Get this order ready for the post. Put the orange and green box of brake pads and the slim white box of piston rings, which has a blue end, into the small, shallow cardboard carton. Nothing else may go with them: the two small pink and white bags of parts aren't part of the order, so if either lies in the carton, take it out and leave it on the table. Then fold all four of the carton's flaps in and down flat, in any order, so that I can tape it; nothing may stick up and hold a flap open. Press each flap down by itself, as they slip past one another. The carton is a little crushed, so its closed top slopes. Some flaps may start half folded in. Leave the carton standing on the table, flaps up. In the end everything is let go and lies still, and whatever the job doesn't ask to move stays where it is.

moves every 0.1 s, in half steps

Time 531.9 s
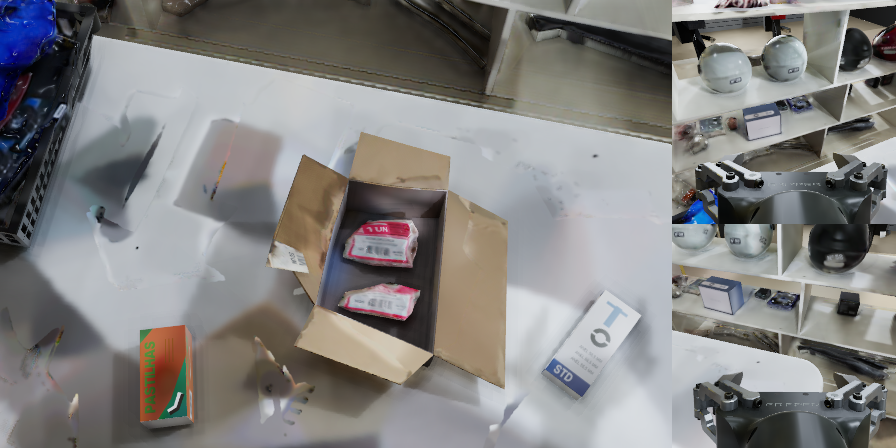C567 R602704347493558581600501508102e625646198 L411657386547555569582502443102e352615247

R475498498493486497463 L522514488498512506476
R450498496483472493463 L545528475495524511476
R444490498482470492472 L555532471495528513483
R444490500483470493490e520472550 L554532470496526514495
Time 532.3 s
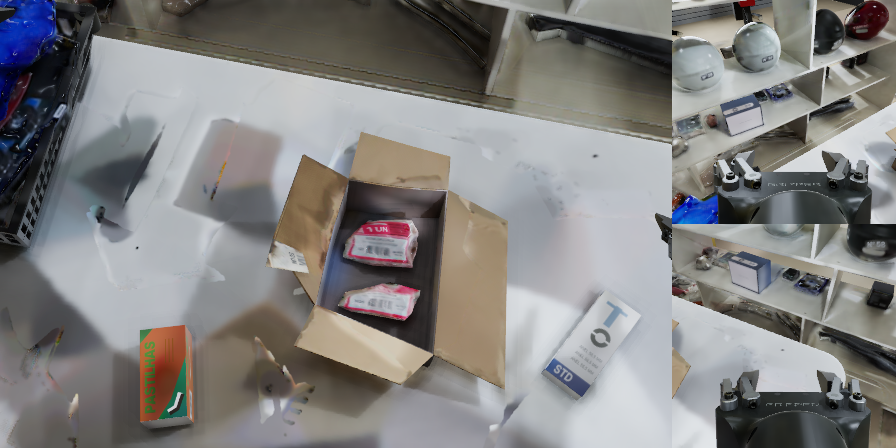C567 R591704345481568571596499526066e627644204 L420662381553560560572506431079e352614251

R444490500483468493500e525454558 L555532471496526514500
R447494497482468490500 L559534468494528515500
R448492500482470490500 L558534470494528515500
R449492498482470490500 L556534469495528513500
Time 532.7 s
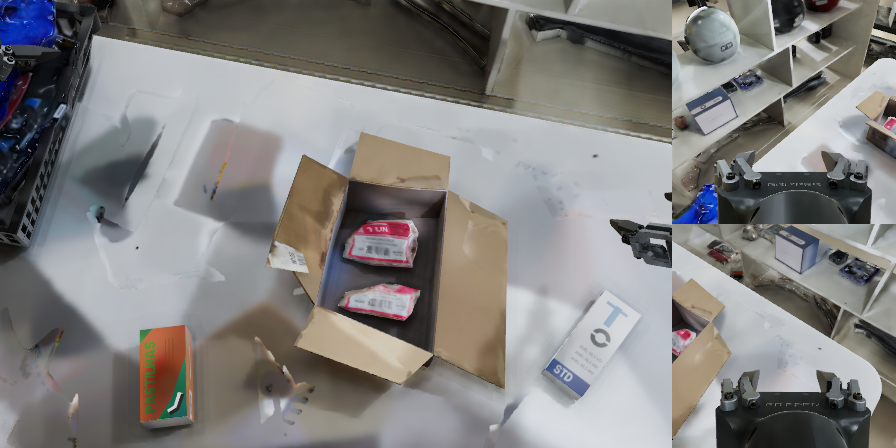C567 R580703344471576558589500545066e631633216 L430668376556567548558510419078e353612256

R450492496480466490500e513398592 L555536467495528513500
R446490499480466490500e503398601 L554536469495526513500
R444490498479464489500e490400606 L556534469495528513500
R448490500481466488500 L557534467494528515500
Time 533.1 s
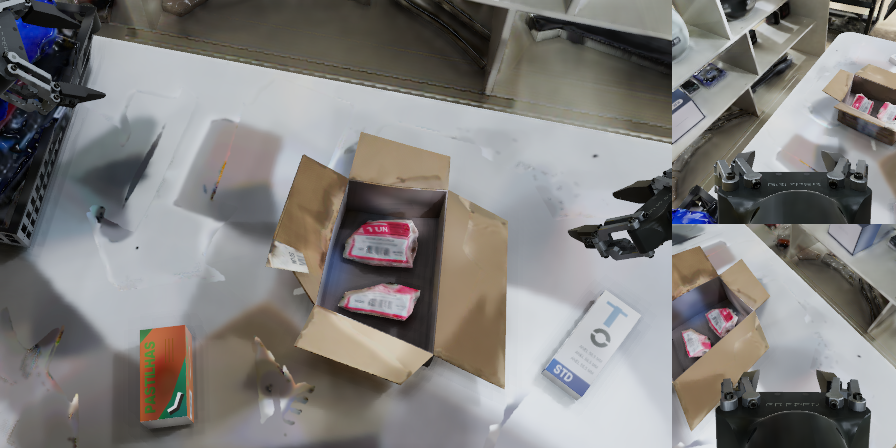C567 R566702342463586536574504567066e631613238 L443676368557575532536512408078e356610266

R451492503483468489500 L554534469494528515500
R448496500482468490500 L553534468495528513500
R448494500482470490500 L552534470495526513500
R448496500482470492500 L551536471494526515500
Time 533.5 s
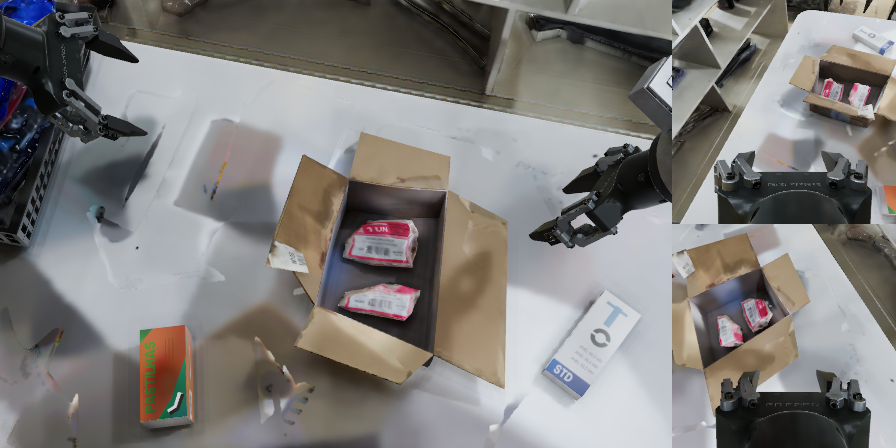C567 R554701341461591514557511582066e623602257 L455682362554582518516511402078e361607277

R448496500482468490500 L554534470494528515500
R447496502482468490500e426442595 L552534470495528513500
R445494501482468492500e413438594 L549534471495526513500
R452496501482470490500 L549536471494526515500
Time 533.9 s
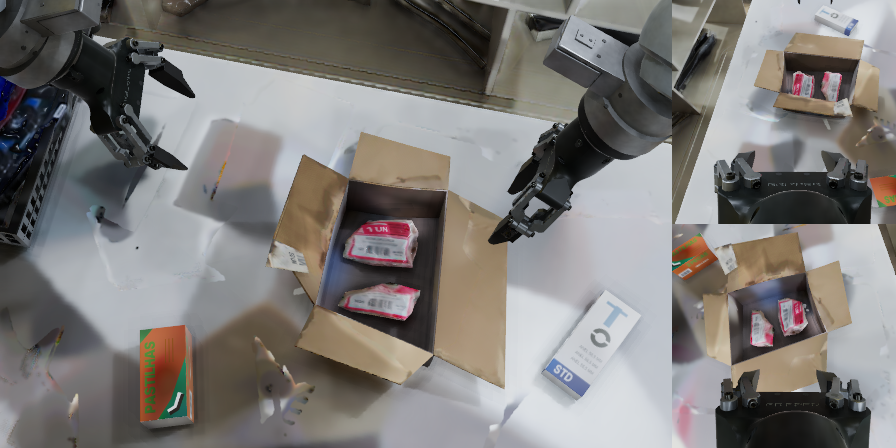C567 R541700339465593492536521591066e609592275 L466689356548588504494508400078e369605290

R455498503484472491500 L548532474495524513500
R460498503488476493500e415470562 L540526478495520511500
R468500504490482494500e423470548 L527522483496516509500e537480537
R490500504494490493500 L515514491498510504500e522482520
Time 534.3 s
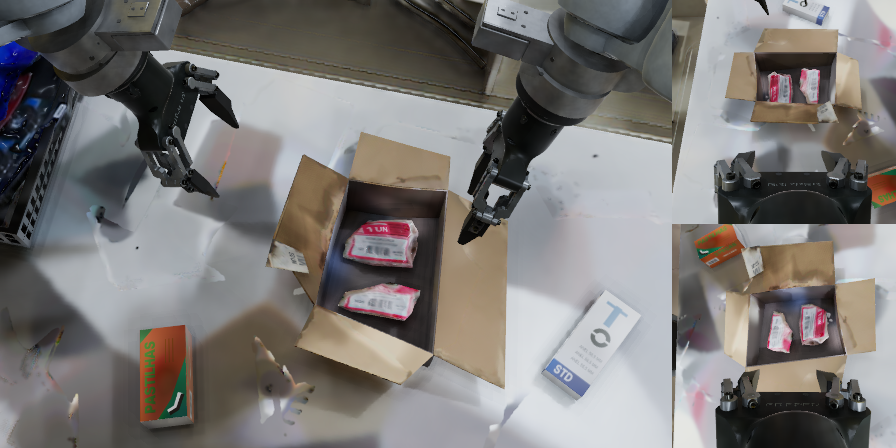C567 R533700339471593479522528593066e593587287 L474694351542591495480504402078e377602299

R490500504497492497500 L510510496500506504500
R487498501494490498500 L513512495498508506500
R482498501494490498500e456488523 L516510492498510504500
R487502501496494498500e460486518 L509510495498506504500
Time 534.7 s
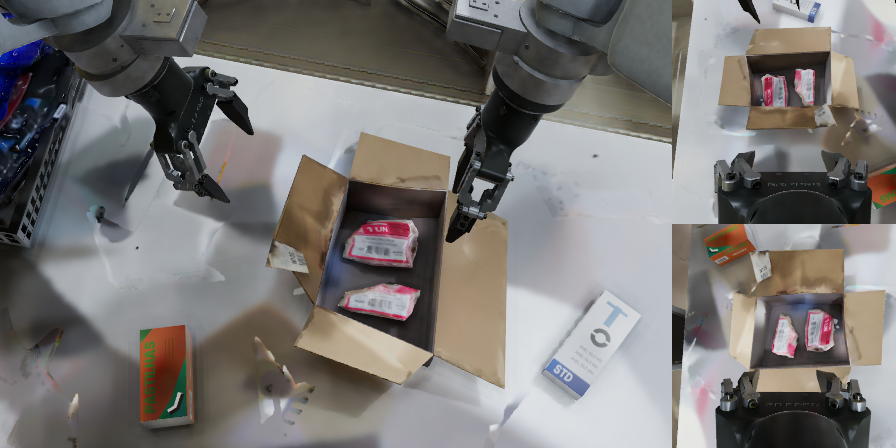C567 R530700339473593474517531593066e587586290 L476695350539592493475503403078e380601302

R493500501497494497500 L508510492498504504500
R493498501497494497500 L509508493498506504500
R490500502497492497500 L509510495498506504500
R491502501494492498500 L509510495498506504500
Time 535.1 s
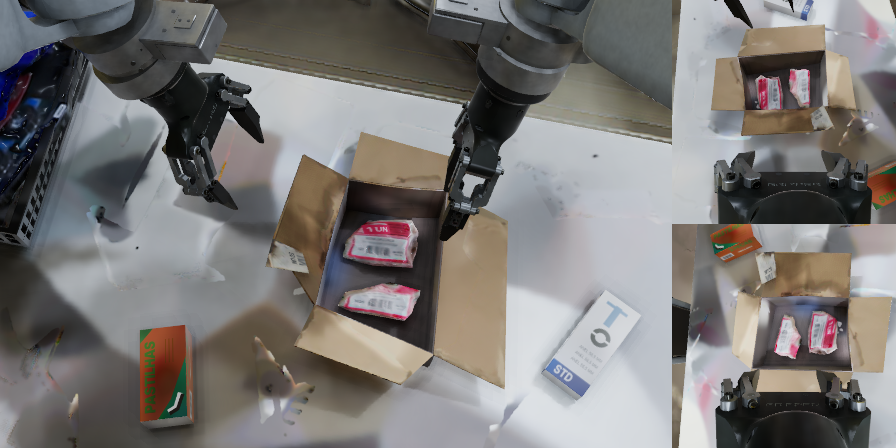C567 R528699339477593471513533593066e582585293 L479697349537593490471501404078e383600305

R494502500 L503506497e512486507
Le506488502
L497500503
hold
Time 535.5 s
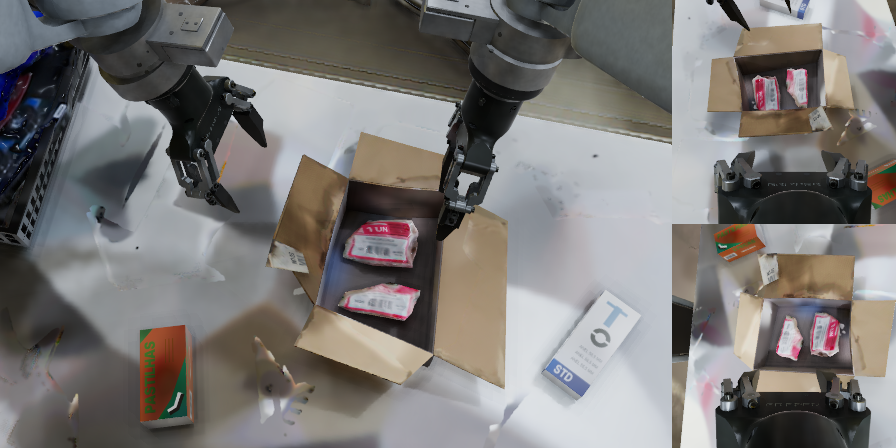C567 R527699339478592469512535593066e581586293 L479698348536593489469500405078e385599306

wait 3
R494520482514508497500
R489540465529516493500
R480540440530514495500
R475540435530512495500
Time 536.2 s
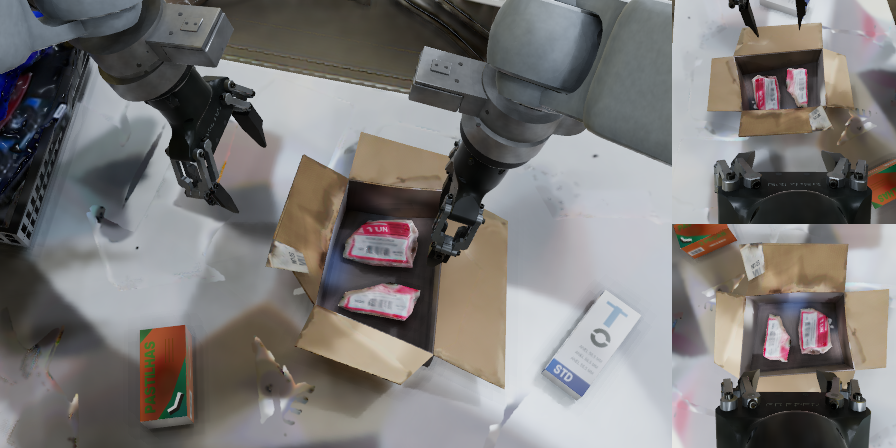C567 R526708335481598492525513596066e590584288 L479698348535593489469500405078e385599306

R476544442526510496500e526488479
R473550445521508496500e502494494
R487560469511504494500
R485566479
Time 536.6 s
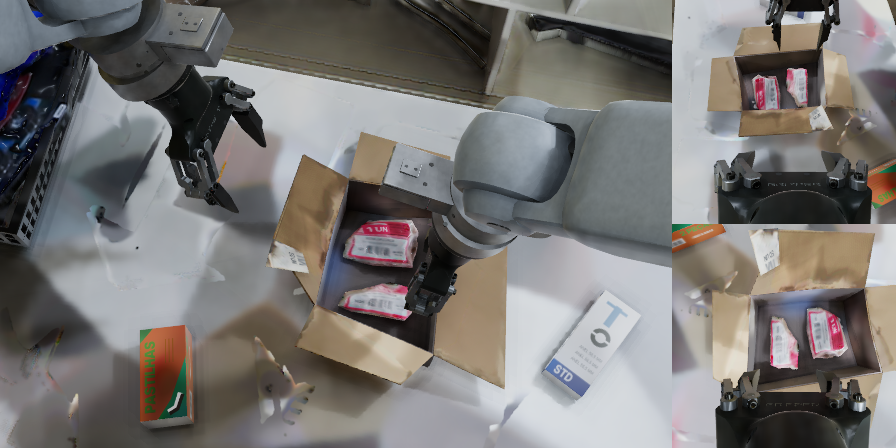C567 R522719328483598505530500595066e593586287 L479698348535593489469500405078e385599306

R488570497e463524532
R488568502e454518533
R494568504
R492566503
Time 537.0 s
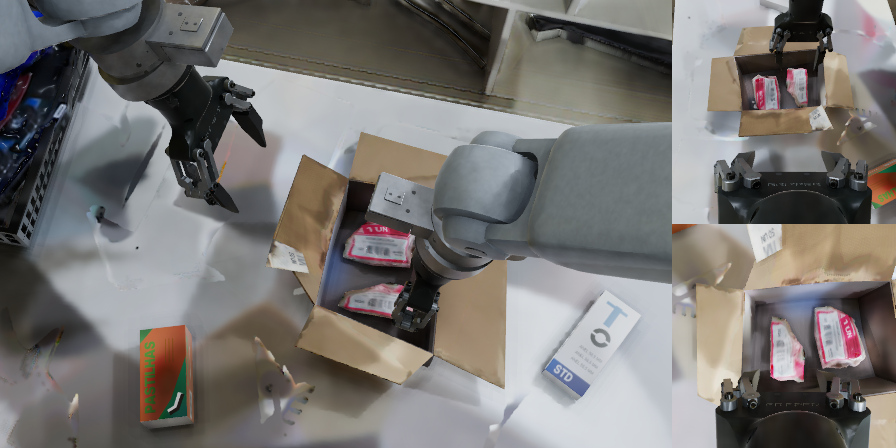C567 R520731328483598505530500595066e586591292 L479698348535593489469500405078e385599306

R492556503
R492546503e473522519
R497526503502500501460e478506510
R502508501500500500460
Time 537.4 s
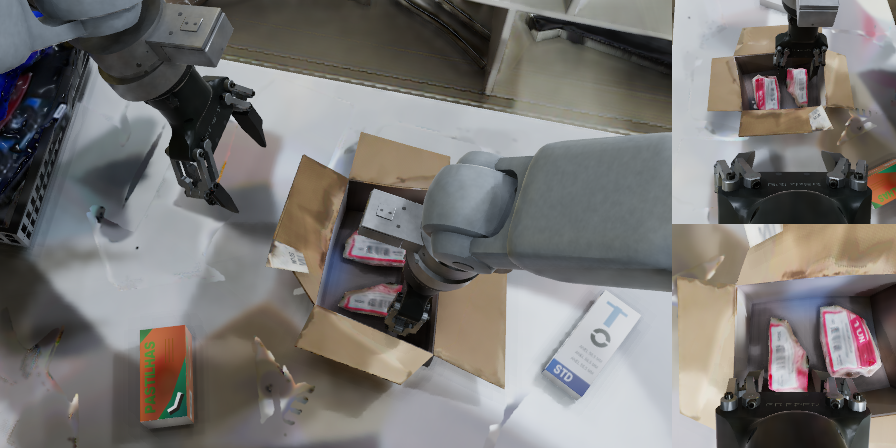C567 R518740328483598505530500595049e582597296 L479698348535593489469500405078e385599306

R502500501500500500460
R499498502500500500460
R499498502500500500460
R499498502500500500460
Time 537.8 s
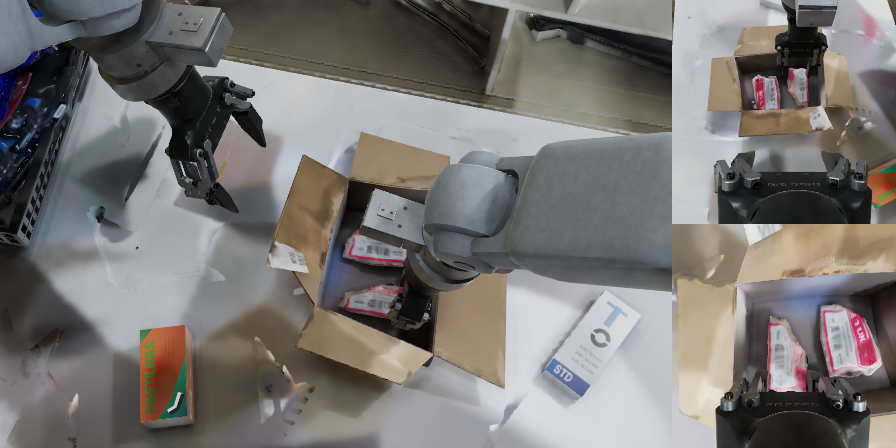C567 R519740328483598505530500595041e582596295 L479698348535593489469500405078e385599306

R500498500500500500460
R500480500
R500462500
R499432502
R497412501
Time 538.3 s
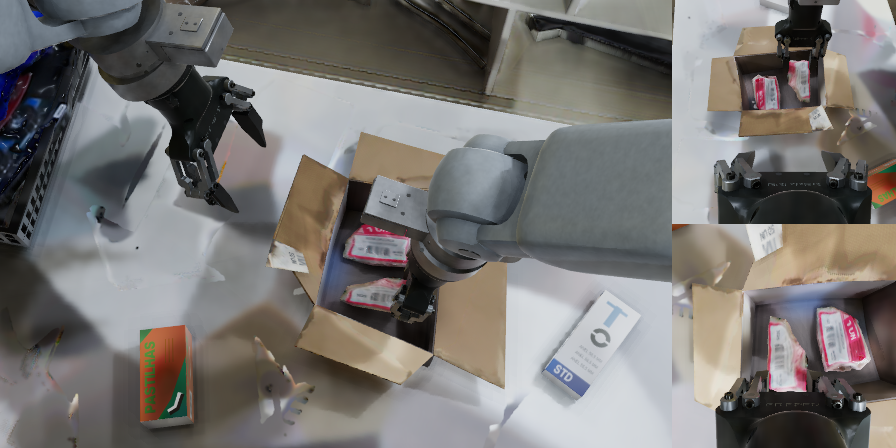C567 R519733328483598505530501595041e583591294 L479698348535593489469500405078e385599306

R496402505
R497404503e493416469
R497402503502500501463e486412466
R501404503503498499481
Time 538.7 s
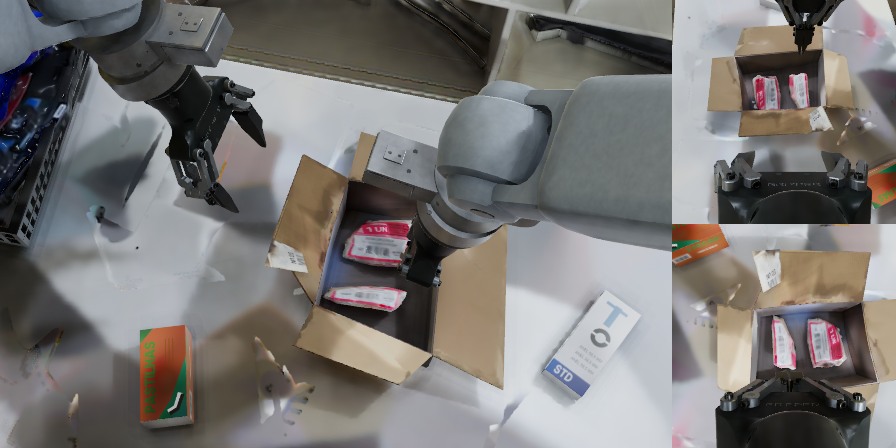C567 R518711328483598505530500595001e583574287 L479698348535593489469500405078e385599306

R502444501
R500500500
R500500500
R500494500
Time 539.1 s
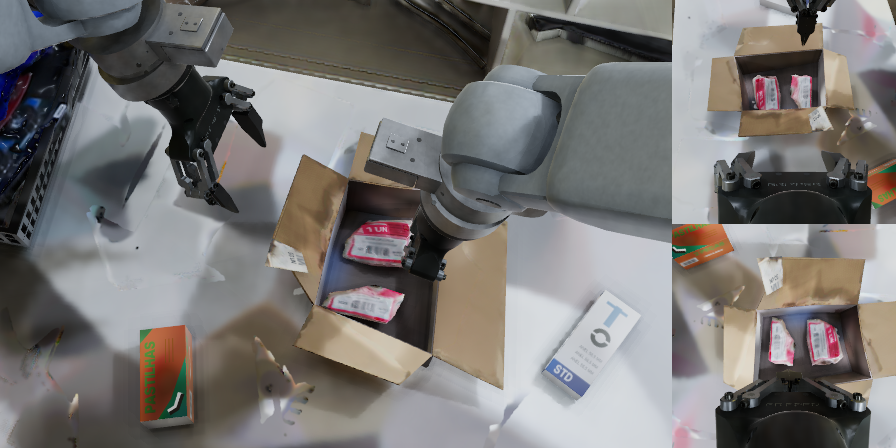C567 R519707328483598505530501595000e583571285 L479698348535593489469500405078e385599306

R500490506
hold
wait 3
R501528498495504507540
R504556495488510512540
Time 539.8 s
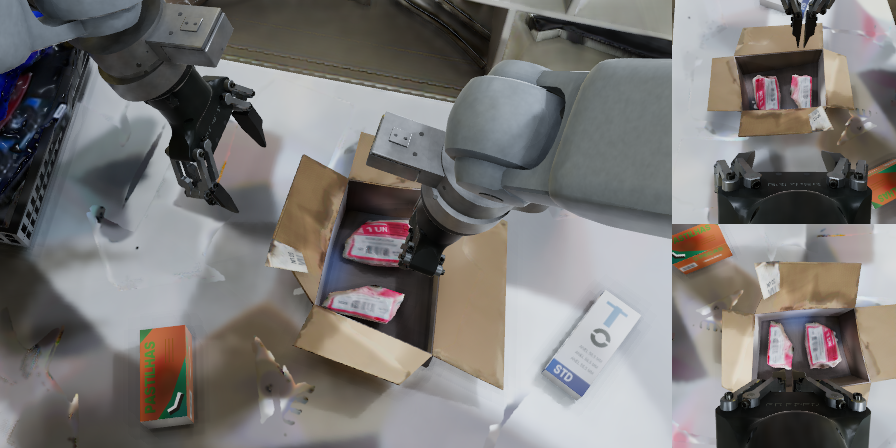C567 R518709329479598504531503595016e583572286 L479698348535593489469500405078e385599306

R505574493491508507540
R496574498497504501534e481544531
R486572498500500500521e473542532
R488572497498500499511
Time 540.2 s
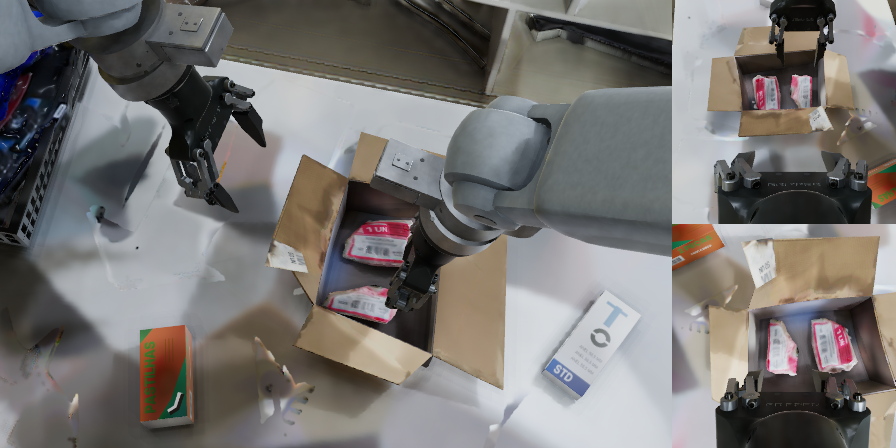C567 R517723329477597502533506594058e582582292 L479698348535593489469500405078e385599306

R488572497
R486574498
R487562499
R492550499e499550513
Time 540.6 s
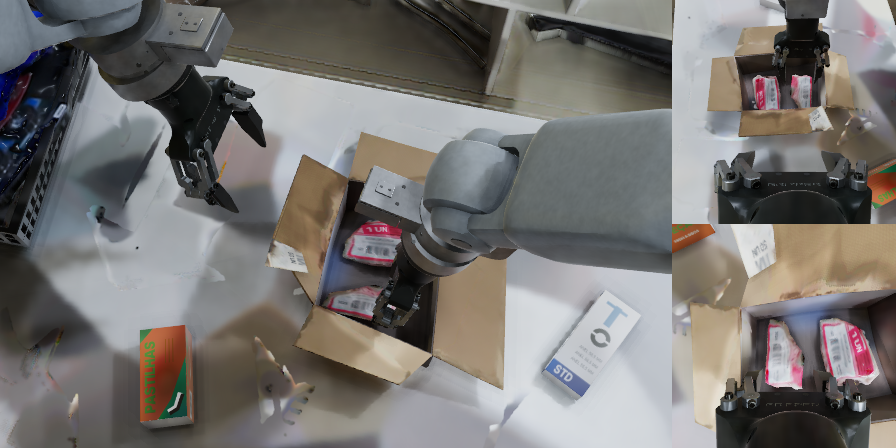C567 R514736328478597501533506594059e579592296 L479698348535593489469500405078e385599306

R497530501e507534505
R496516498
R497506503502500501460
R499502502500500500460
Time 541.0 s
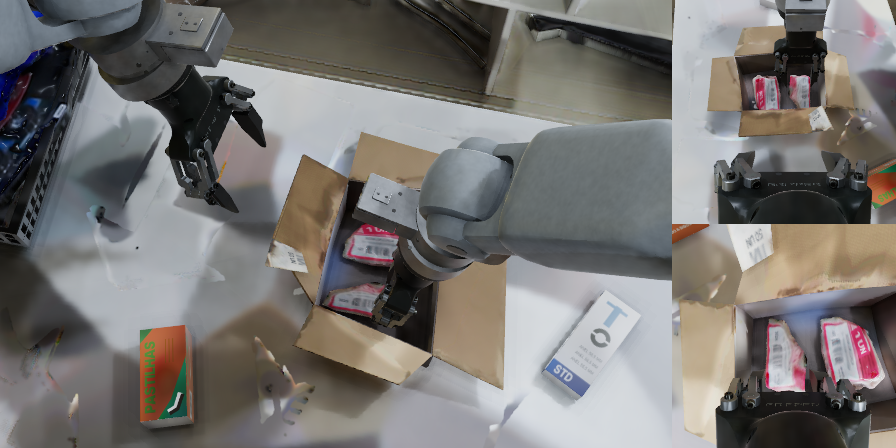C567 R514739329478597501533506594046e579596297 L479698348535593489469500405078e385599306

R498502499500500500460
R498502499500500500460
R498502499500500500460
R499500497500500500460
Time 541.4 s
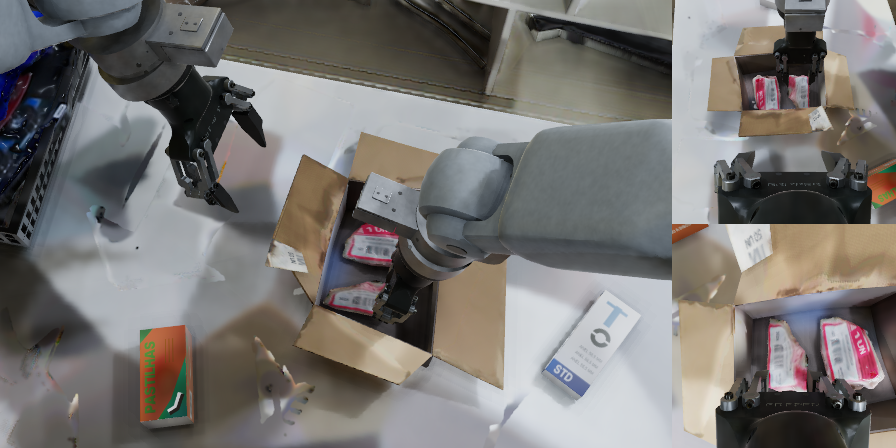C567 R514739329478597502534506594042e579595297 L479698348535593489469500405078e385599306

R503482497
R507462499
R516432502
R521412502
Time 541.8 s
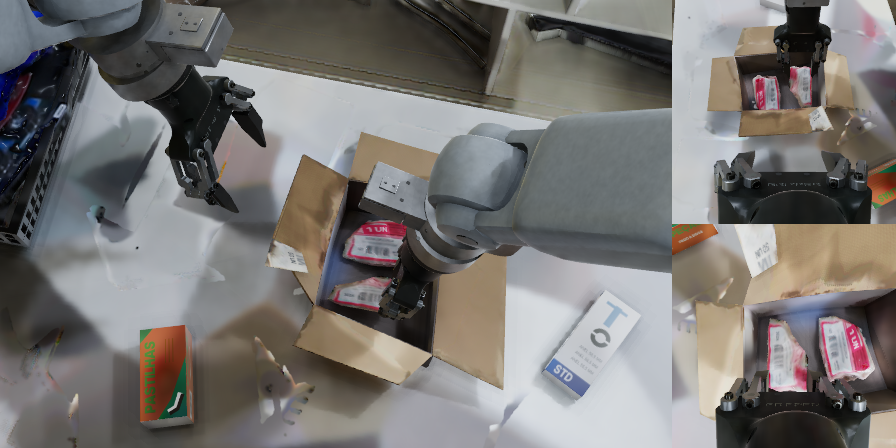C567 R516730328478598501533507594042e582589294 L479698348535593489469500405078e385599306

R521402502
R521402502
R521402502
R523402503
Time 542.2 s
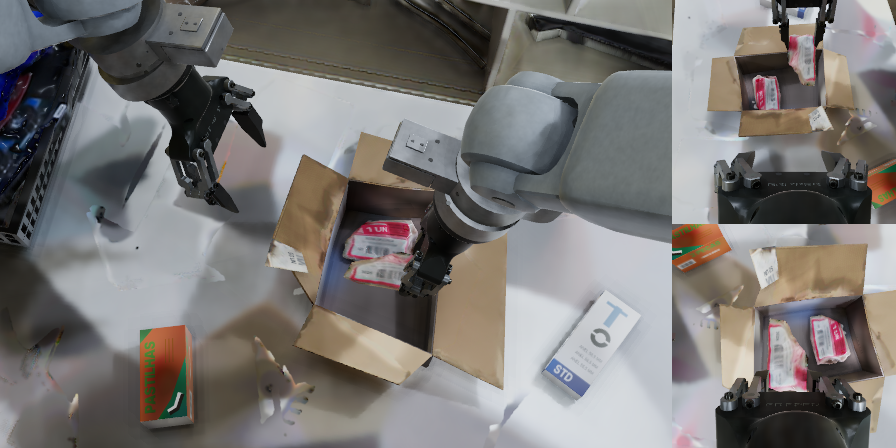C567 R520713328478598501533507594041e586576287 L479698348535593489469500405078e385599306

R512440503e499448471
R505480504e490474492
R505502498
hold
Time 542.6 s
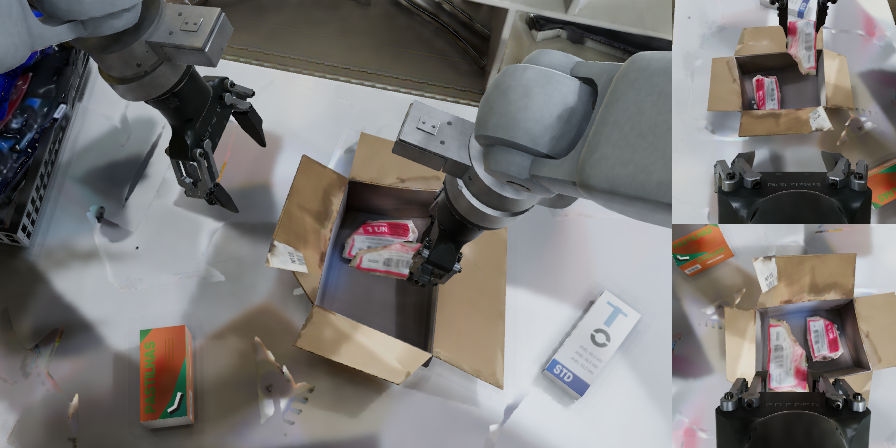C567 R521706328478597502533506594041e586570283 L479698348535593489469500405078e385599306

hold
hold
R525498513500492500490
R547498526500484500490
R563500542501482498490
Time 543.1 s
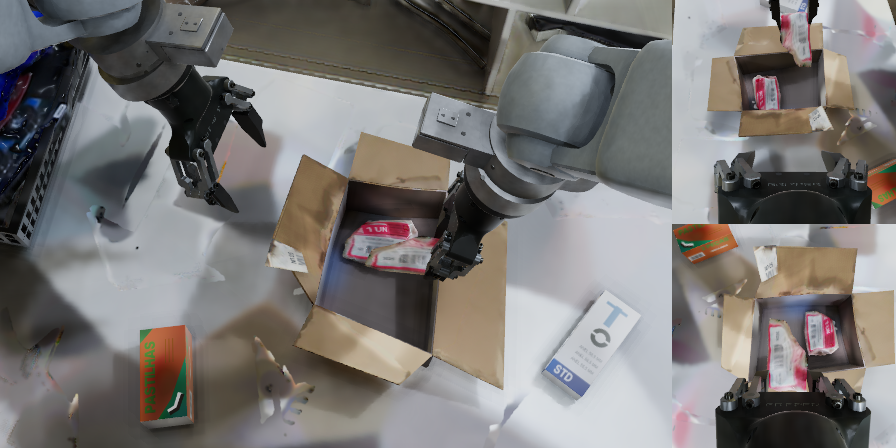C567 R527706331477597499525507597041e586570283 L479698348535593489469500405078e385599306

R563500542501480498490
R561500541503482499490
R560502538500484500490
R561502536500486500490
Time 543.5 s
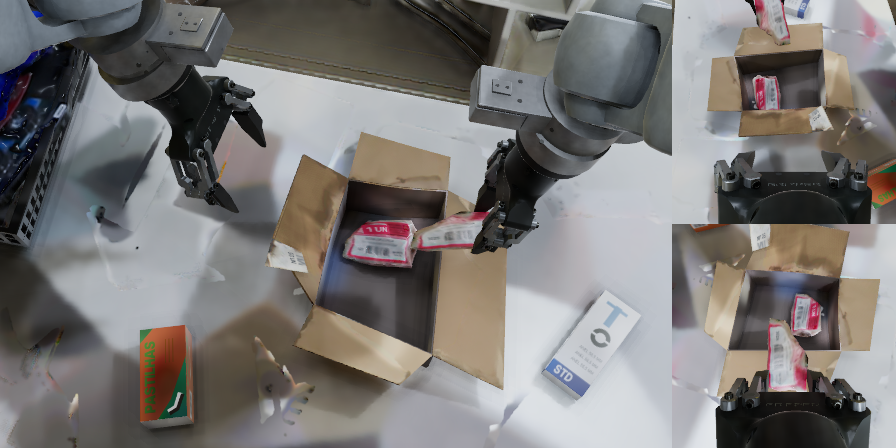C567 R538705338478597496510507599041e587571283 L479698348535593489469500405078e385599306

R564502540503488499490e524526499
R563504537500486500490e525530502 Le504486500
R556504537499486502490 Le504486500
R555512538502484501490
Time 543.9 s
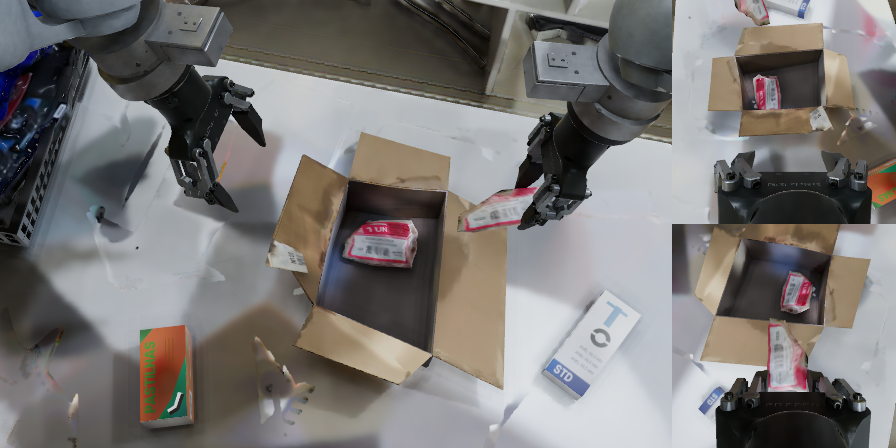C567 R550706345478597493498506600041e590577285 L479698348535593489470501405078e385597306

R558520537501482498490
R556532532501482498490
R550538532501480498490e508554516
R545548523500482500490e509562519
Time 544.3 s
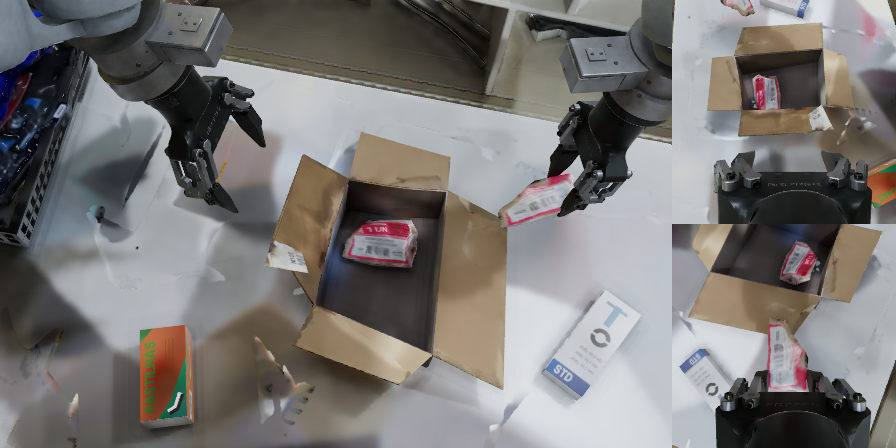C567 R561712350481598490482506598041e590585288 L479698348535593489470500405078e385597306

R533552525501484503490
R536556522500482500490
R535558521501484498490
R530562517501486498490 Le504486500
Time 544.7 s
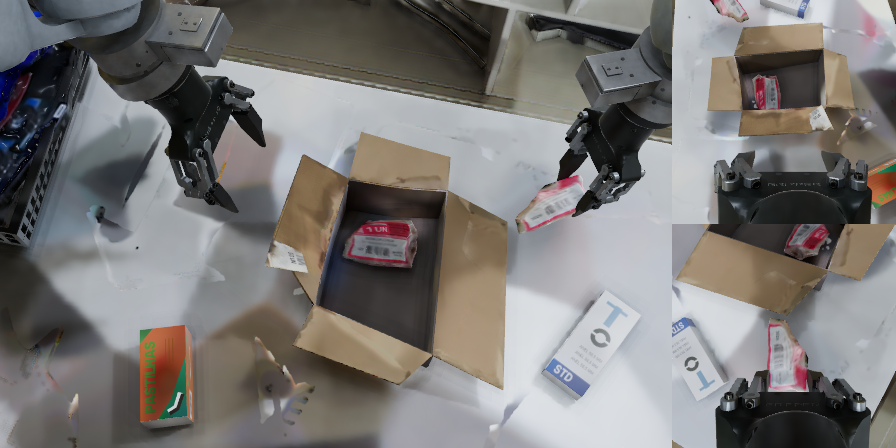C567 R567723354481598488470506595041e589596292 L479698348536593489470500405078e385597306

R526562515498486499490e496572514 Le504486500
R515564511498492499490e499570508
R501564507
R499554502
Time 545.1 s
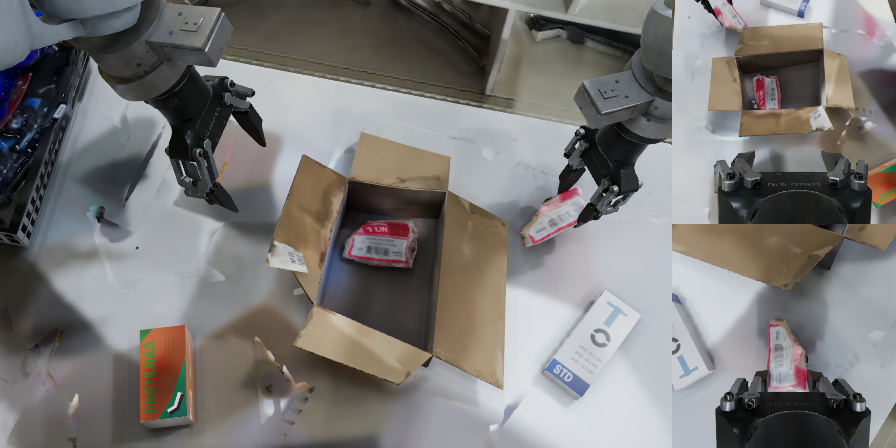C567 R570736356482597486465507593041e587609294 L479698348535593489469501405078e386596306

R499546502
R501524503502500501523
R499508502502500501523e506510496
R500500500500502500520
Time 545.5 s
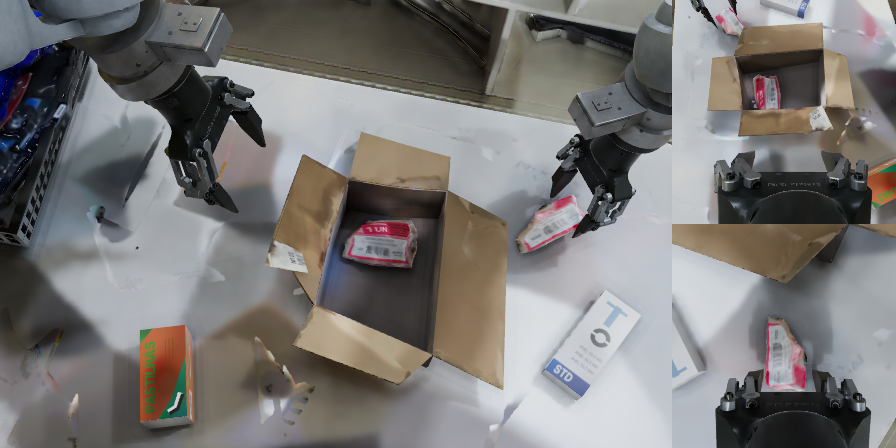C567 R570740356482598487465506593059e587613295 L479698348535593489470500405078e386595306

R498502499500502500507
hold
hold
hold
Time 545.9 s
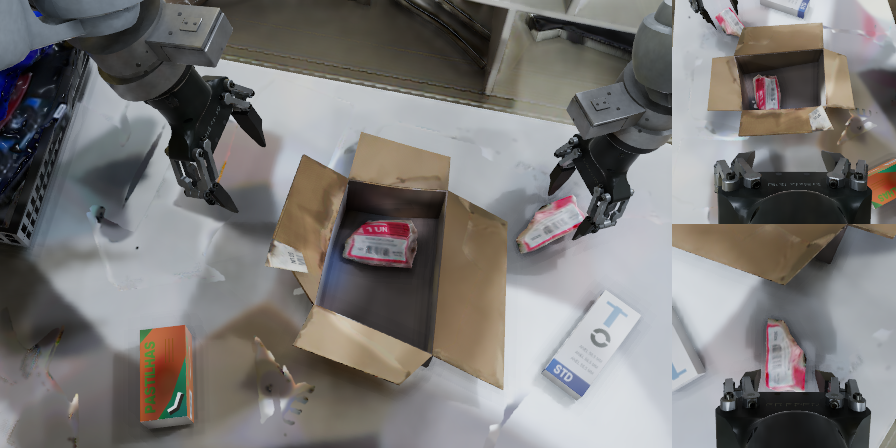C567 R570740356482598487465506594063e587613295 L479698348535593489470500405078e386595306

hold
L517502496504498502491
L532502492507496503491
R501470498 L537500483507498503494
R501440498 L535500484507500503500e520478508
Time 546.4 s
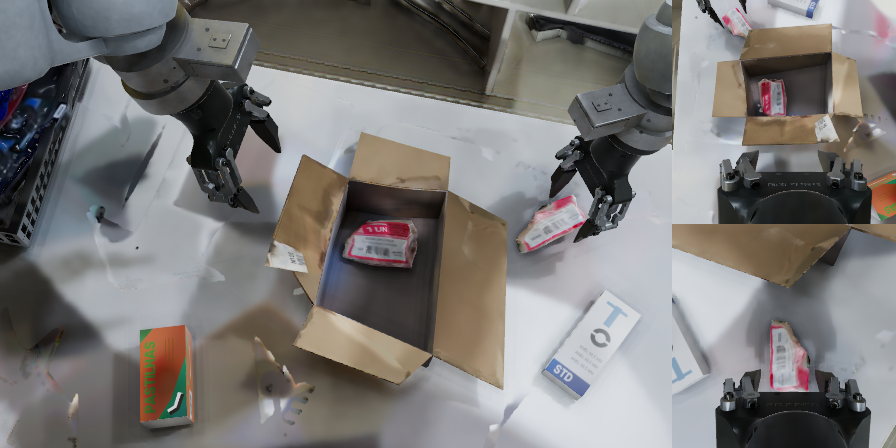C567 R570739355482597486465507594063e588612294 L483698348534594494472504404070e388595307

R501440503 L524500489e520476508
R500458480503490499514e533458479 L522500488505500504500
R502470453506480496514e544448468 L526502489507496505500
R499476441508476497510 L538502481507498503500
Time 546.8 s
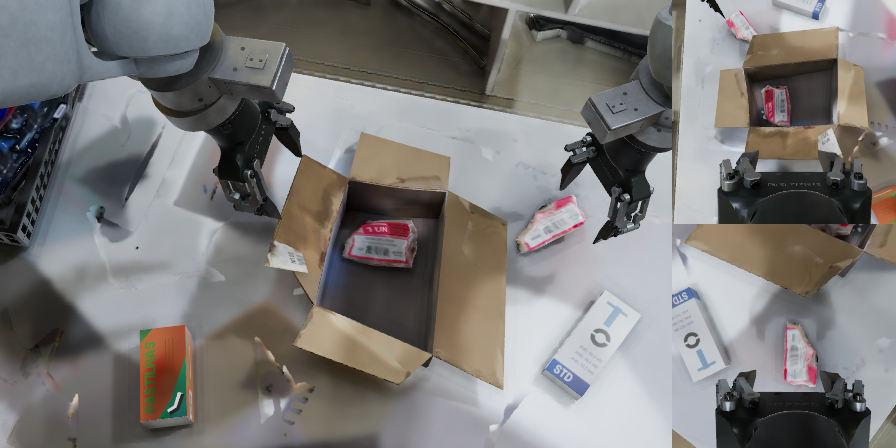C567 R571729351486598489457504590075e595600289 L490698346531595500474509404070e393591309

R500484433506474496500 L539500484507500503500e533474514
R504492428507474494500 L538502481505500504500e541466515
R506490429507476494500 L533502488507498505500
R502490427504476495500 L531504487507498505500
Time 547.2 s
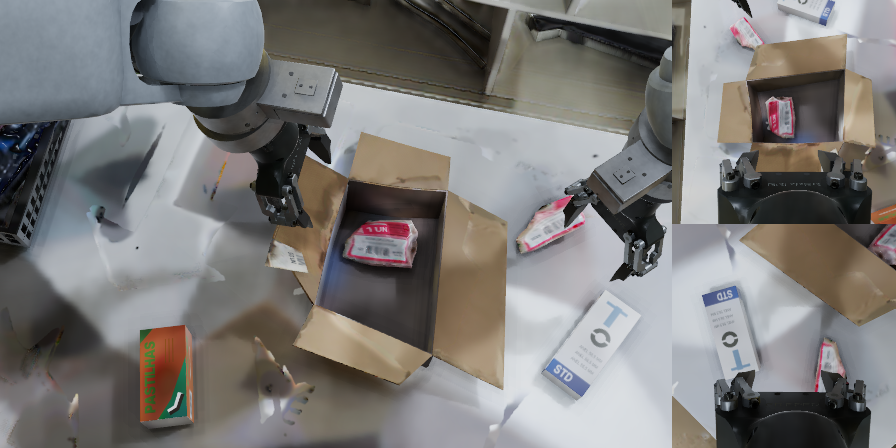C567 R573727338492599493441501581076e601590282 L497698344528596506476513404070e400587312

R504490428507474494500 L536502482507498503500e543470511
R501494455503486497500e525484471 L522500488e538460503
R498494458501488498500e524490473 L513502490505500504500
R503494462505484498500 L518504494505498504500
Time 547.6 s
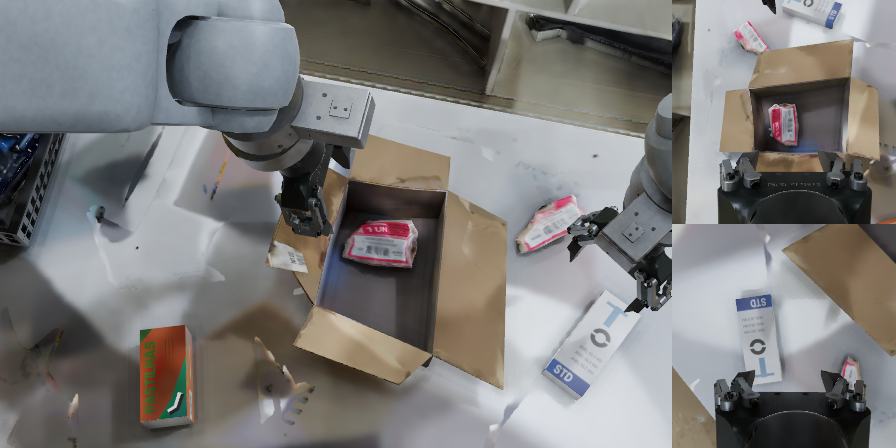C567 R574726328496600496431500573076e605586276 L502699342527596510477517404070e407581314

R499494456505484498500 L525502487504500502500e540472504
R503496473501492498500 L512500492e536462498
R500496478501494498500 L504500495503502503500
R503496482503492497500 L508502497
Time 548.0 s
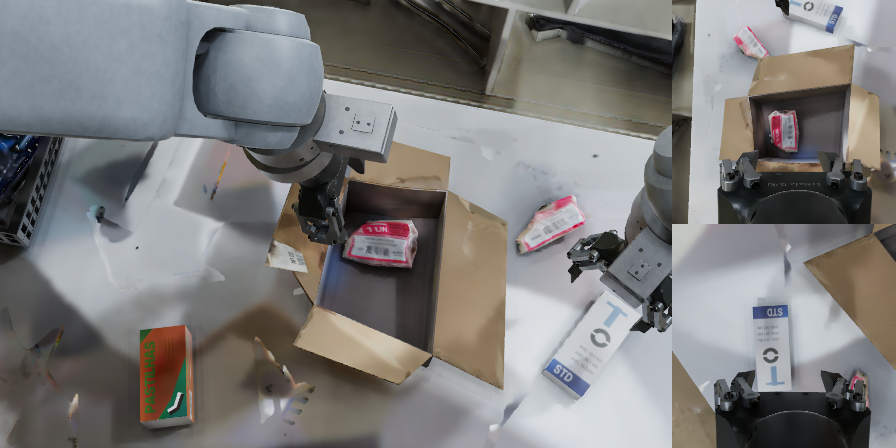C567 R574725323498600498426500567076e608584273 L506699341526596512477518404070e413576314

R503496477503492499500 L511502494502500501500
R503496482501494498500 L510502496e537462494
R504496484501496498500 L509502493501500503500e548452490
R502498486503494499500 L503500499
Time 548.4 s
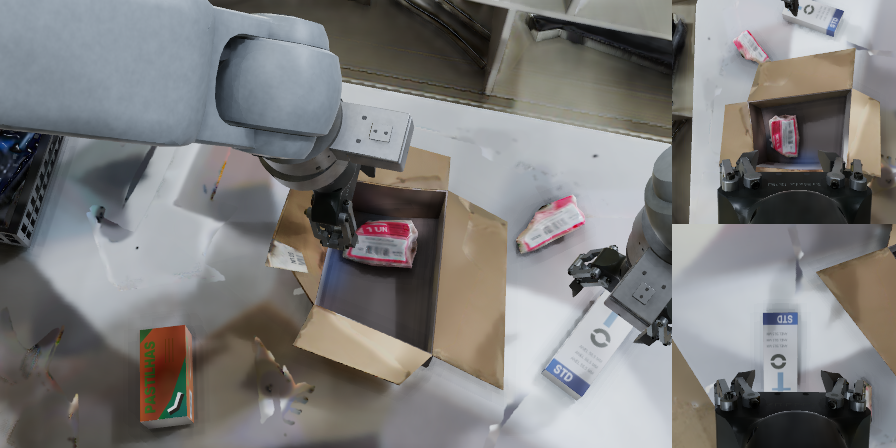C567 R574725319499600499423500564076e609582271 L508699340525596513477519405070e419572313

R502498484503494499500 L503502497502498501500
R502498486 L503502497e532470490
R502498494 L503502493e532468490
hold
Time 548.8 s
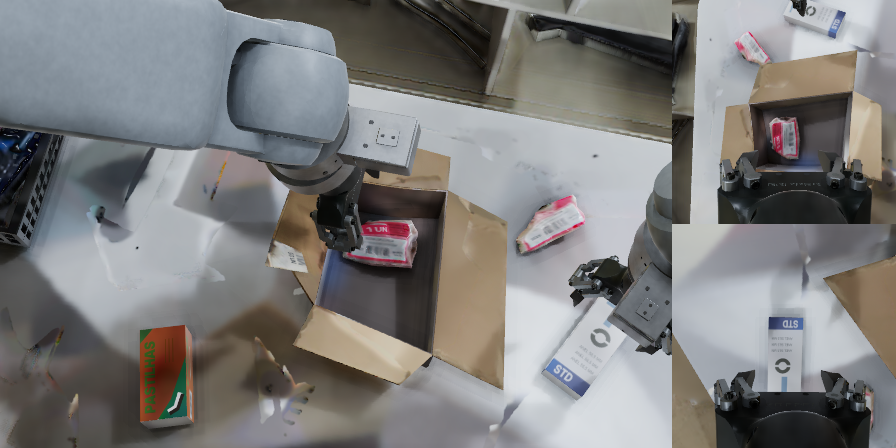C567 R575725317499600500422499562076e610582270 L509699340525596514478520405070e424567312

L496502498
hold
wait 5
R500522500 L505528504
R500544500500502500500 L510556508500498500500
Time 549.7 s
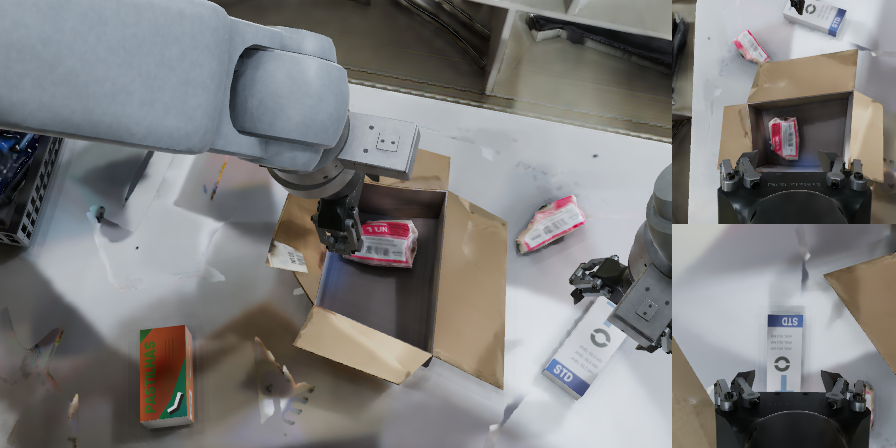C567 R575727318499600501422499563076e610583270 L510703340525596514478520405070e426569313

R500558496 L511570511499496502500e553526522
R500558496 L514566514502496501500e557524519
R501552498 L512564518
R501546498 L512568514
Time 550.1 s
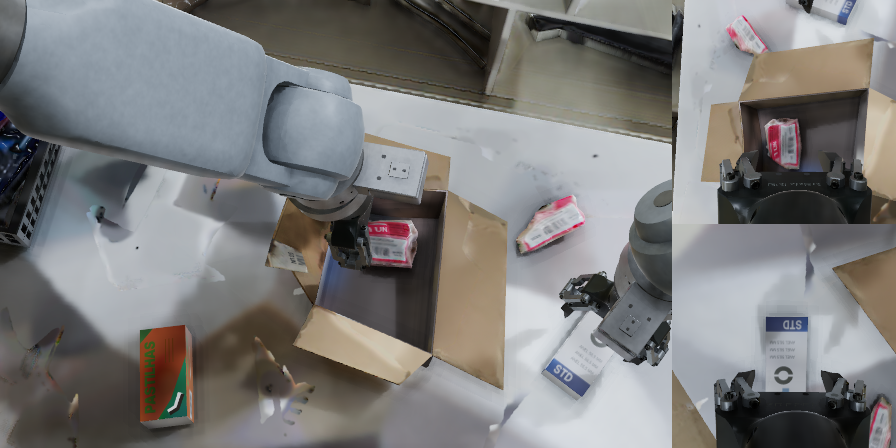C567 R575738317499600500422499563076e608590275 L512717342524596515480520404070e434576318

R501526498498502499460 L515568515
R499510497498502499460 L517566516
R497502501501500498460 L515566515
R498500499500500500460 L517566516
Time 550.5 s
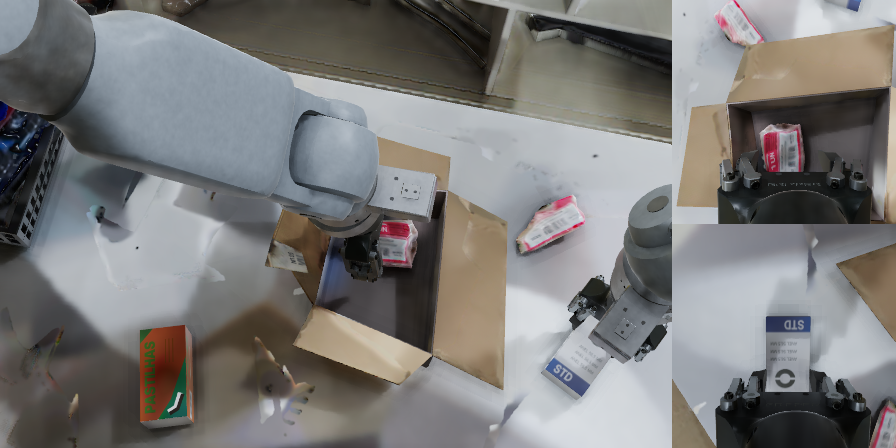C567 R575740317500600500423500564048e608591276 L516731344524596515480520404070e441587322

R498500499500500500460e506506496 L514556514
R496502498500500500460 L512544514
R496492498500500500460 L508524512e497534507
R498480499 L503512508e490524504
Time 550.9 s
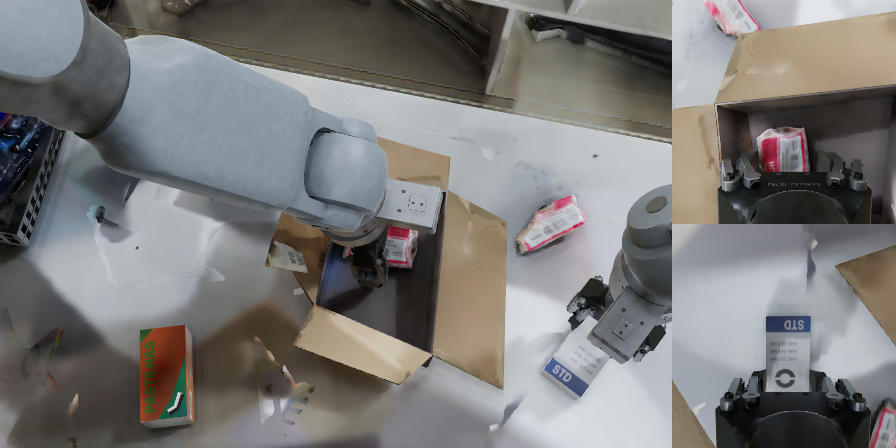C567 R575739317500600500423500564047e608591275 L517739345524596515479520404070e443595324

R500470500 L502502505498498499460
R501466503 L503500503500498500460
R492462503501496503490 L502498505500500500460
R484458506502494505490 L502500501500500500460
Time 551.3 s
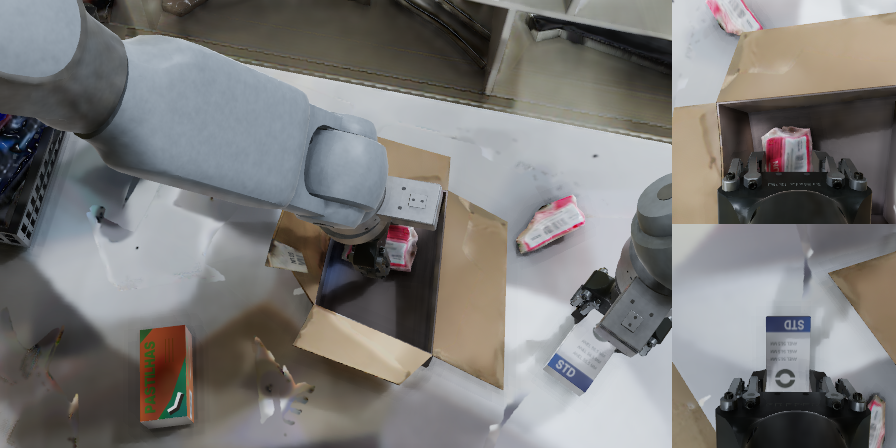C567 R574733317499600500422499563047e609588273 L517739346524596515480520404052e443596324

R476452511504492506490 L502500501500500500460
R469450513506490507490 L502500501500500500460
R459450515506486511490 L502480501
R451450519507482514490 L502460501
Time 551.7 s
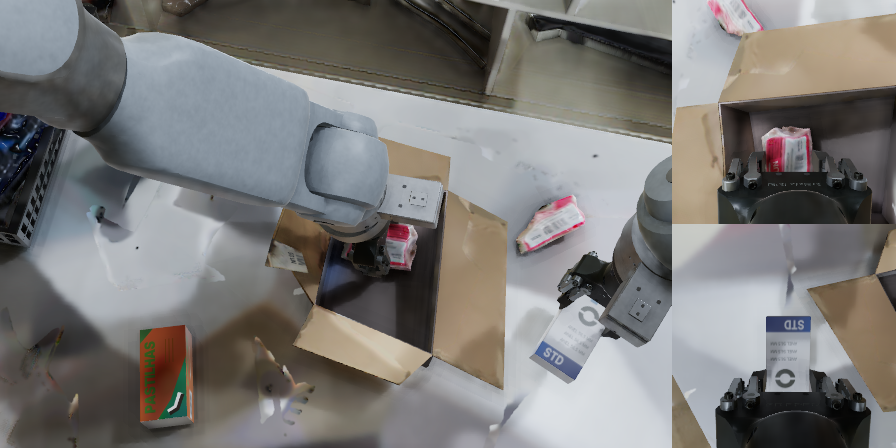C567 R567723319492600503417491555047e610582269 L517736346523596515480520404052e442594323

R447448523510482513490 L504430502e475456492
R445446523507482514490e513494479 L501416498e471444486
R443444522507480514490e515498480 L503406499
R444444524509480515490 L502406496
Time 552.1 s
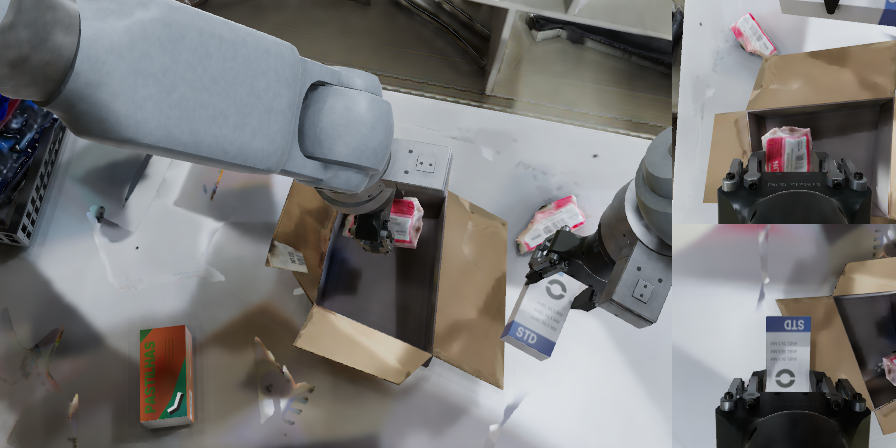C567 R555713323481598506412480542047e612580266 L517719346524596515480520404052e437582320

R439442522511478515490 L502406496
R440440525511480515490 L502406496
R465462516505488509490 L501444498e501450477
R492486510 L501484498e509476489
